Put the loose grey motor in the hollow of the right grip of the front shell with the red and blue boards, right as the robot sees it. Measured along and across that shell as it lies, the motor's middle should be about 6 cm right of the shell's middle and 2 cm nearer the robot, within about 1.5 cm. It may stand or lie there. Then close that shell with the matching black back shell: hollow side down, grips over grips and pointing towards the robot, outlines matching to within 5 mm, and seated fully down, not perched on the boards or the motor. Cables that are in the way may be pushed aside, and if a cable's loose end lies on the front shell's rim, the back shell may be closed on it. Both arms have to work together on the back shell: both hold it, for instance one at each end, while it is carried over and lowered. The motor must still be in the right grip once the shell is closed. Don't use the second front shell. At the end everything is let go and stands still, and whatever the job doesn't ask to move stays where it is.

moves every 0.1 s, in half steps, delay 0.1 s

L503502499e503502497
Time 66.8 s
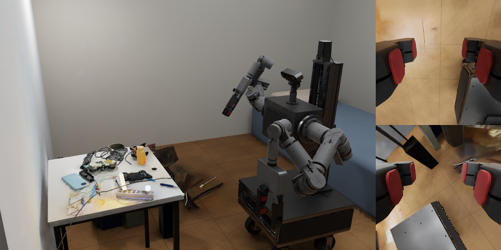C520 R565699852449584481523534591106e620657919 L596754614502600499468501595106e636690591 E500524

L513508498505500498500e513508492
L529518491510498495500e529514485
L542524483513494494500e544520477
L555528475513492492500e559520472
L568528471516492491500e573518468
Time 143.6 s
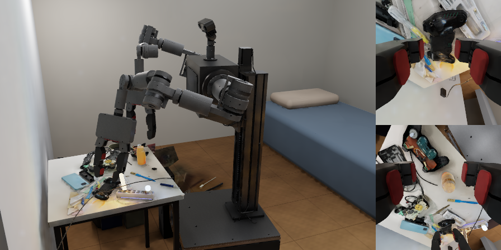C520 R434682705500600492590497456106e434572782 L406700620483594471593506463070e473583604 E500524

hold
L500500500500500500509
hold
hold
hold
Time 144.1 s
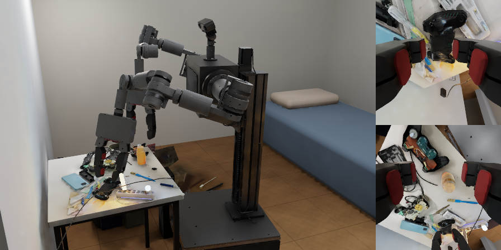C520 R434682705500600492590497456106e434572782 L406700620483594471593506463068e473583604 E500524

L500500500500500500507
hold
hold
L500500500500500500505
L500498500500500500508
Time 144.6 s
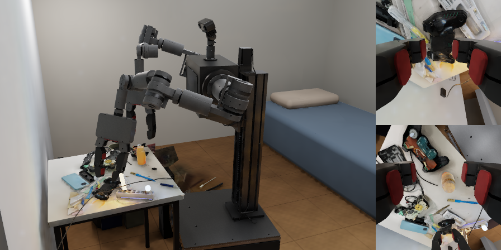C520 R434682705500600492590497456106e434572782 L406700620483594471593506463079e473583604 E500524

hold
hold
L500500500500500500506
L500500500500500500506
hold
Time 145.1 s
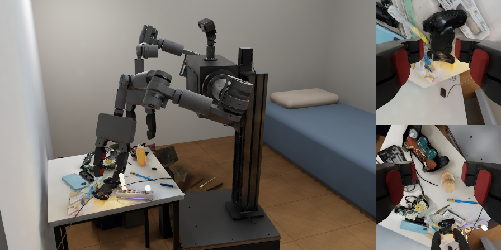C520 R434682705500600492590497456106e434572782 L406700620483594471593506463074e473583604 E500524

hold
L500500500500500500508
hold
hold
hold
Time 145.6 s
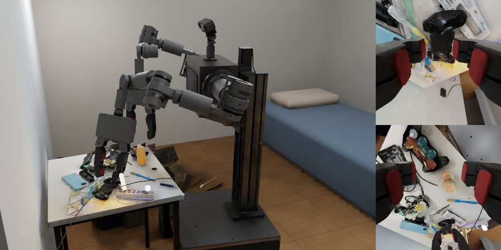C520 R434682705500600492590497456106e434572782 L406700620483594471593506463066e473583604 E500524

L500500500500500500509
hold
hold
L500500500500500500505
L500500500500500500507
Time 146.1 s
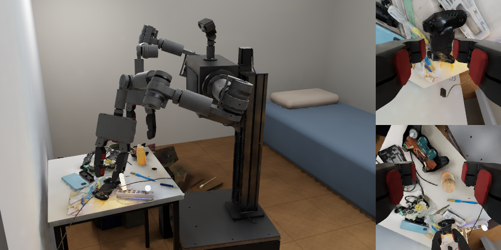C520 R434682705500600492590497456106e434572782 L406700620483594471593506463079e473583604 E500524

hold
hold
L500498500500500500507
hold
hold
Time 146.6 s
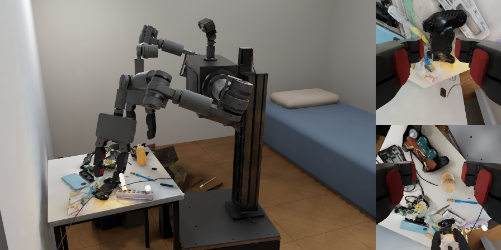C520 R434682705500600492590497456106e434572782 L406700620483594471593506463074e473583604 E500524

hold
L500500500500500500506
hold
hold
hold
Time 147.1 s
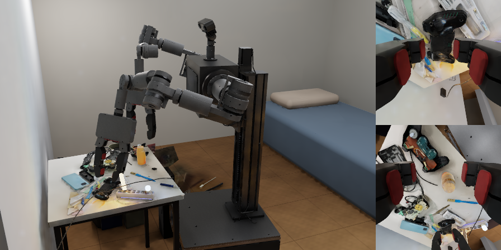C520 R434682705500600492590497456106e434572782 L406700620483594471593506463065e473583604 E500524

L500500500500500500508
hold
hold
hold
L500500500500500500509
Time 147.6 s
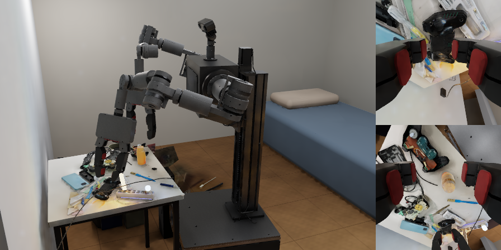C520 R434682705500600492590497456106e434572782 L406700620483594471593506463078e473583604 E500524

hold
hold
hold
L500500500500500500509
hold
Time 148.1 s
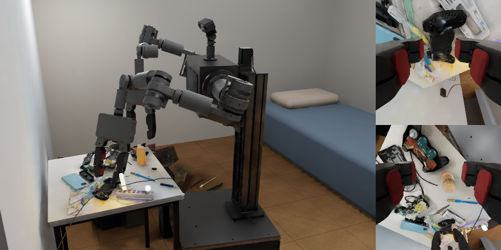C520 R434682705500600492590497456106e434572782 L406700620483594471593506463076e473583605 E500524

hold
L500500500498500500512
L500502498498500500511
L500504500
L498504498498500502500
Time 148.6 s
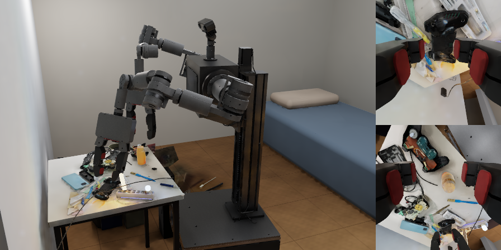C520 R434682705500600492590497456106e434572782 L406700620483594471593506463073e473583605 E500524

L500506498496500501507
L500504498
L500504498
L498504498498500500507e498516502
L498506498496500501506e497520504
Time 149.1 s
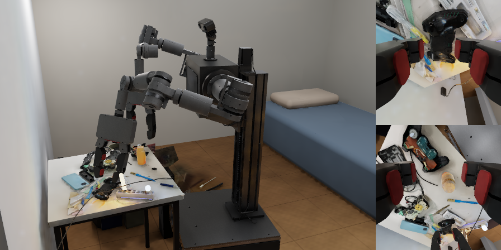C520 R434682705500600492590497456106e434572782 L406701619482593469593505463084e473584606 E500524

L500504498
L500502500
L500504498498502500506
L500504498
L500504498
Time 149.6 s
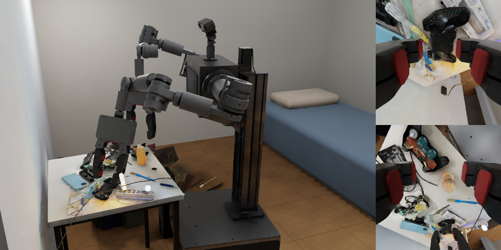C520 R434682705500600492590497456106e434572782 L405702619482593468593505462076e473587607 E500524

L500504498496500501500
L501504496496500501507
L500504498
L498504498e499516504
L498504498496500499505e499518506
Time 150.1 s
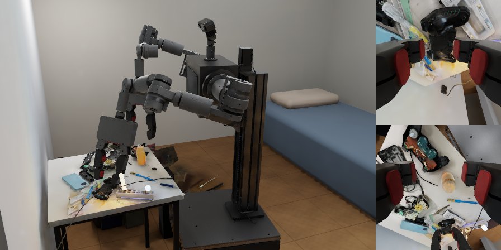C520 R434682705500600492590497456106e434572782 L406703619481592466592505461074e473588608 E500524

L500504498496500499507
L502504498
L500504498
L500504498498500502507
L500504498
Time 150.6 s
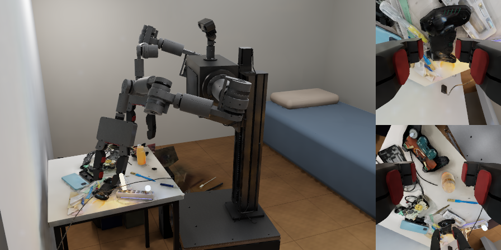C520 R434682705500600492590497456106e434572782 L405704618481591464592505462083e473590609 E500524

L498504498
L500504498
L500504498498500500507
L500504498498500500505e500516502
L500506498e497514495
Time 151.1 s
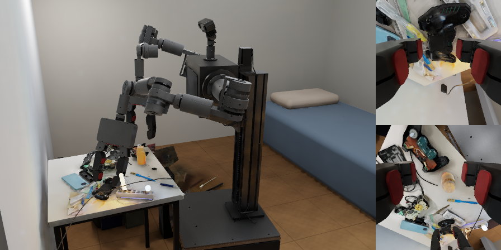C520 R434682705500600492590497456106e434572782 L405705617480591463592504461082e472591609 E500524

L501506496
L502506498
L500504498
L500504498
L502504500
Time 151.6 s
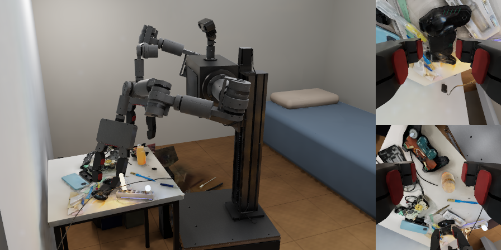C520 R434682705500600492590497456106e434572782 L405706617480591463592505461079e472593608 E500524

L502504500
L500500500
L500500500
hold
hold
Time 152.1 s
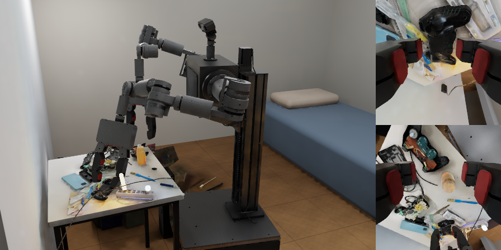C520 R434682705500600492590497456106e434572782 L405706617480591463592505462079e472593608 E500524

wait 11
L502500500
L502496500
hold
hold
hold
hold
hold
hold
hold
hold
hold
L502498500
hold
hold
hold
hold
hold
hold
hold
hold
hold
L500500500
L500500502500500500507
L500500502500500500507
L498500500500500500505
L498500502500500500505
hold
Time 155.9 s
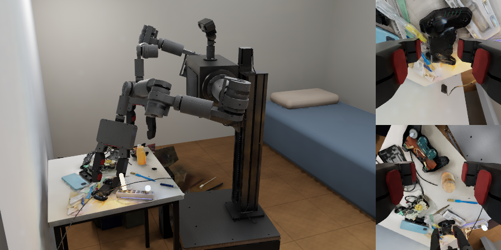C520 R434682705500600492590497456106e434572782 L405706617480591463592504462089e472593608 E500524

L498500500
hold
L498500500500500500510
hold
hold
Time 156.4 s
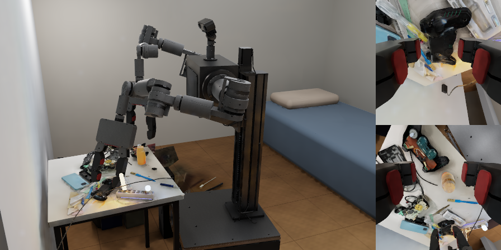C520 R434682705500600492590497456106e434572782 L404706617480591463592505462084e472593609 E500524

hold
L500498500500500500505
hold
hold
hold
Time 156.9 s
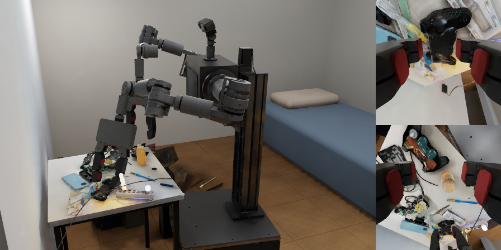C520 R434682705500600492590497456106e434572782 L404706617480591463592505462088e472593609 E500524

L500500500500500500505
hold
hold
L500500500500500500507
hold
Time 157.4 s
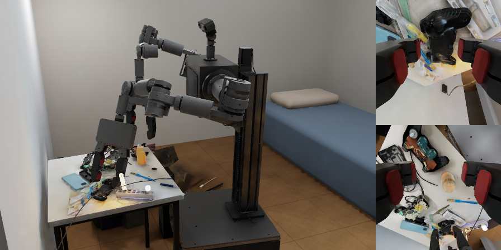C520 R434682705500600492590497456106e434572782 L404706617480591463592505462092e472593609 E500524

hold
hold
L500500500500500500508
hold
hold
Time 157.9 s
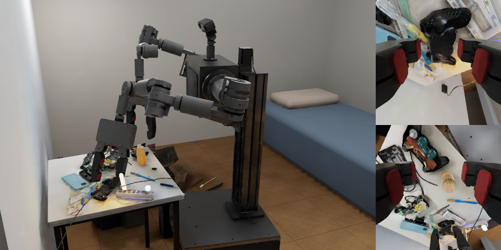C520 R434682705500600492590497456106e434572782 L404706617480591463592505462082e472593609 E500524

L500500500500500500505
hold
hold
hold
L500500500500500500507
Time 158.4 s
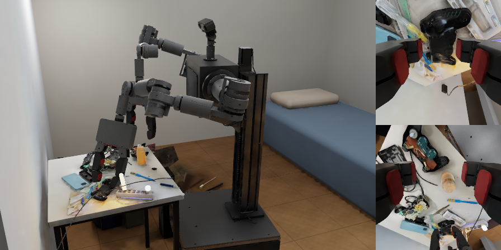C520 R434682705500600492590497456106e434572782 L404706617480591463592505462093e472593609 E500524

hold
hold
L500500500500500500505
hold
hold
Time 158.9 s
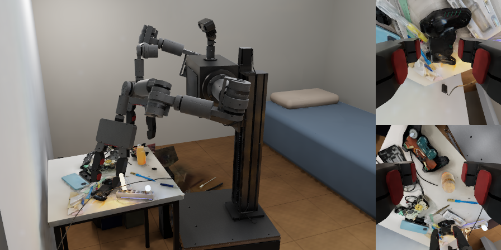C520 R434682705500600492590497456106e434572782 L404706617480591463592505462088e472593609 E500524

hold
L500498500500500500505
L500500500
L500500500
hold
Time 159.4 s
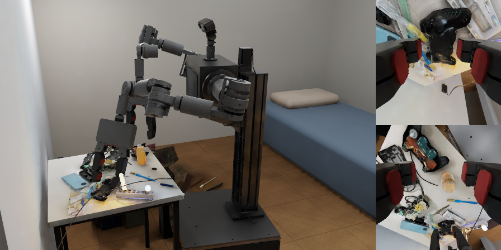C520 R434682705500600492590497456106e434572782 L404706617480591463592504462081e472593609 E500524

L500500500500500500508
hold
hold
hold
L500500500500500500506
